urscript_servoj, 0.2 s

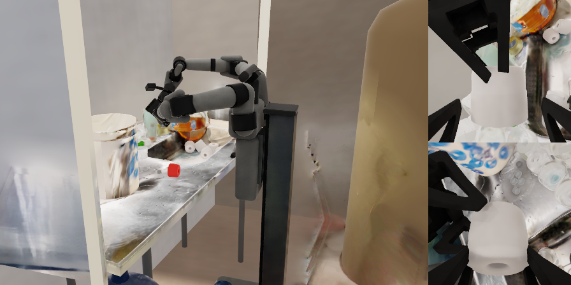R joints -83 57 -60 -89 83 66 -52, 481 -125 234, 0 75 -66, 60 -52 -60, 45. L joints -84 48 -83 -115 37 -5 -4, 473 -87 231, 40 -87 -31, -75 -11 -65, 80. Torso joints 609. Base. Camera -336 1697 796, 28 -90 -34, -96 -30 0
servoj([-1.4551, 0.9946, -1.0493, -1.5533, 1.4499, 1.1443, -0.9055]) # right
rq_move(128) # right
servoj([-1.4741, 0.8433, -1.4571, -2.0024, 0.6472, -0.0930, -0.0771]) # left
rq_move(28) # left
set_torso([0.609])
set_base([0.000, 0.000, 0.0000])

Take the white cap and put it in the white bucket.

rq_move(163) # right
servoj([-1.4526, 0.7665, -1.4408, -1.9569, 0.6427, -0.0661, -0.0612]) # left
rq_move(32) # left
set_base([0.000, 0.000, -0.0004])
